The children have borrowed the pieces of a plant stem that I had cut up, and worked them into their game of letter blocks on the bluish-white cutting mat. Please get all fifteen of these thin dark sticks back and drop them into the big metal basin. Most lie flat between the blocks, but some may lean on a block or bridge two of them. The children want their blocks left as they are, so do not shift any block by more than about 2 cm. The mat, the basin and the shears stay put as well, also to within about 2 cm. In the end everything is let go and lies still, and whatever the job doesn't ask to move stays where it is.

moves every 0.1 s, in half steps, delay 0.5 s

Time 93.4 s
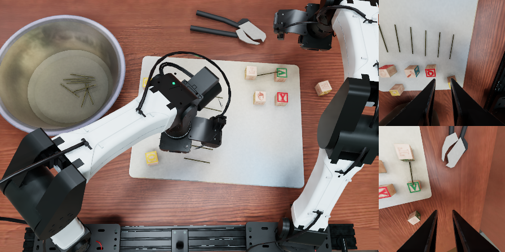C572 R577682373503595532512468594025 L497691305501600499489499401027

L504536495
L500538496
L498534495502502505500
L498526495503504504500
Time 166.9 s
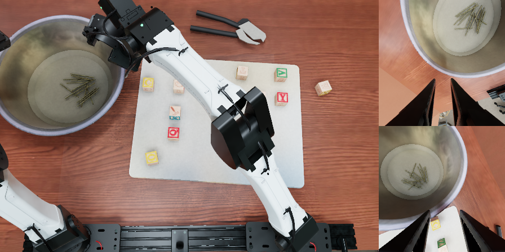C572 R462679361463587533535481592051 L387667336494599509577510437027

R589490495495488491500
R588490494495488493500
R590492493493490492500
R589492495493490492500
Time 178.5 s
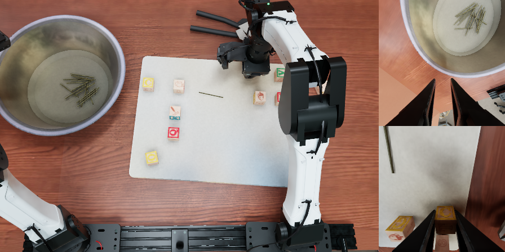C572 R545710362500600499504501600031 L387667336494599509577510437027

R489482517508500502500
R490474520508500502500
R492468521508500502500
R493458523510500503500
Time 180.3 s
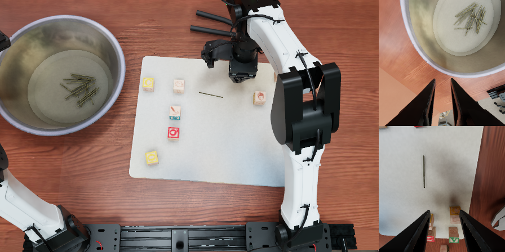C572 R534699355501600495510504599051 L387667336494599509577510437027

R469500491507512504500
R480504504511508505500
R486512506508506506500
R489512499505504504500
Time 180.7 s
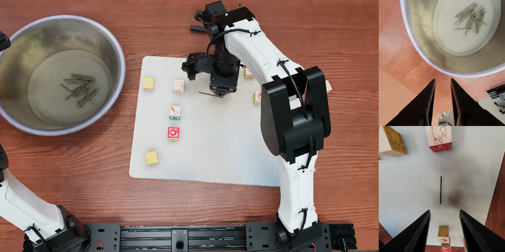C572 R523703347503600494517506598051 L387667336494599509577510437027

R487510503505502504500
R489512499
R489512499
R490514497
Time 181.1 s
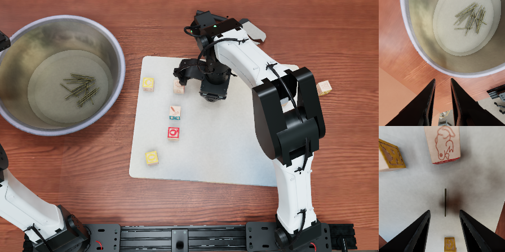C572 R519707345502600496521504598051 L387667336494599509577510437027

R490514497
R489516499
R488516501
R488512501
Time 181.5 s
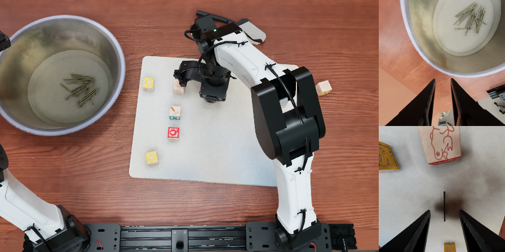C572 R519709346501600498522502598051 L387667336494599509577510437027

R487506503
R487506503
R487506503
R487506503
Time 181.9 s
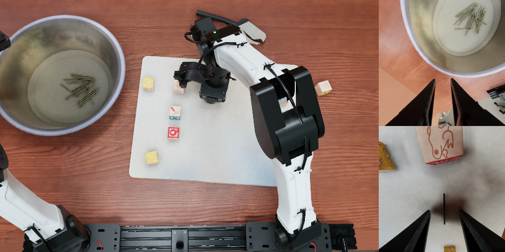C572 R519711346501600498522502598051 L387667336494599509577510437027

R487506503
R487506503
R487506503
R487506503
R487506503
R487506503
R487506503
R487506503
R495504502502500501495
R499502502500500500495
R500502500500500500495
R497500501500500500495
R495502502502500501495
R495502502502500501495
R497502501502500501495
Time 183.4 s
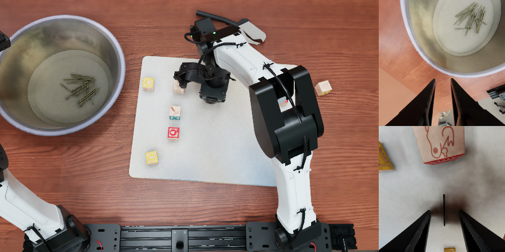C572 R519712346502600498522502598048 L387667336494599509577510437027

R498502499500500500495
R498502499500500500495
R498500499500500500495
R498500499500500500495
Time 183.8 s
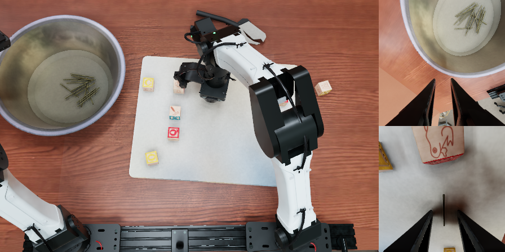C572 R519712346502600498522502598042 L387667336494599509577510437027

R498500499500500500495
R498500499500500500495
R498500499500500500495
R498500499500500500495
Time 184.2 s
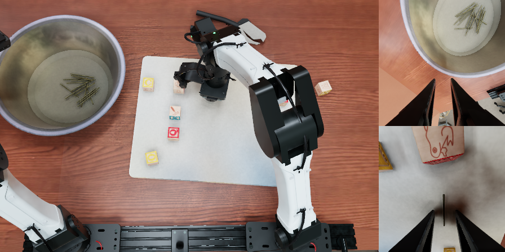C572 R519712346502600498522502598035 L387667336494599509577510437027

R500500500500500500495
R500500500500500500495
R500500500500500500495
R498500499500500500495
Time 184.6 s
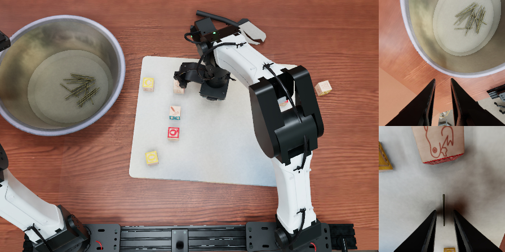C572 R519712346502600498522502598029 L387667336494599509577510437027

R498500499500500500495
R500500500500500500495
R500500500500500500495
R498500499500500500495
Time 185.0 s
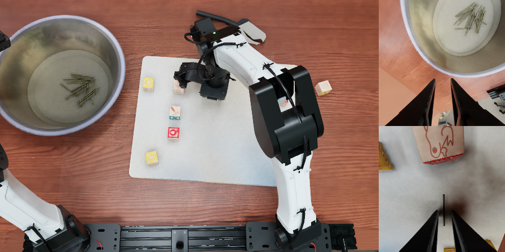C572 R519712346502600498522502598021 L387667336494599509577510437027

R500500500500500500495
R500500500500500500495
R500500500500500500495
R500500500500500500495
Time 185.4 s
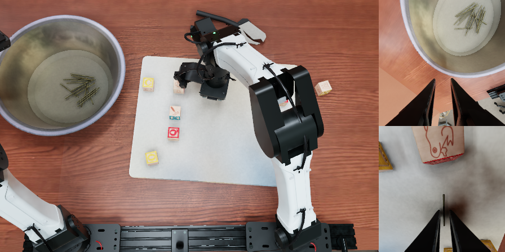C572 R519712346502600498522502598015 L387667336494599509577510437027

hold
hold
hold
R495478511505500503509
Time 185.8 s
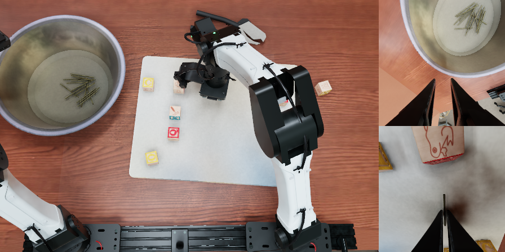C572 R519712346502600498522502598005 L387667336494599509577510437027

R489456523511500505500
R489418523511500505500
R488378525511500505500
R457364528517500511500
R430364530522502518500
R410382525525502521500
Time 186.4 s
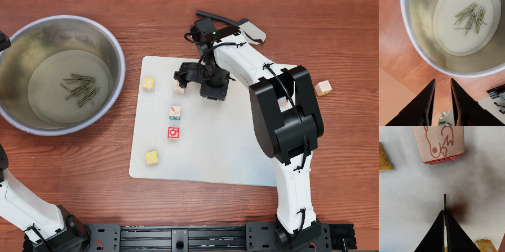C572 R519712346502600498522502598003 L387667336494599509577510437027

R404398519523504525500
R408410515521504526500
R409414513520506528500
R407420512520506528500
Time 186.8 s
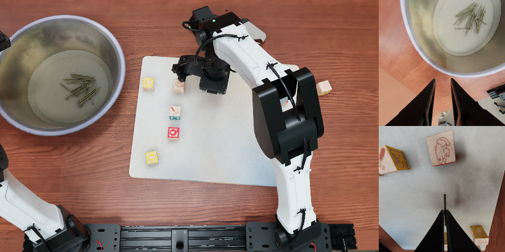C572 R517702346503600496522504597003 L387667336494599509577510437027

R407424512517506528500
R404426513519504529500
R403430517519504529500
R404440513517504528500
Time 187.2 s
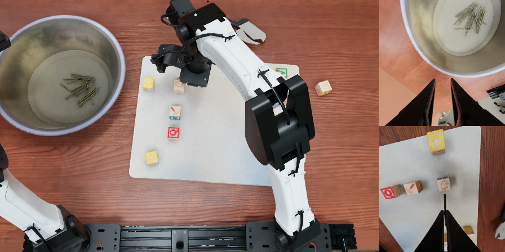C572 R506693348497600503521497598003 L387667336494599509577510437027

R402444514517506528500
R403452512514506527500
R403454511514506527500
R402454510514504527500
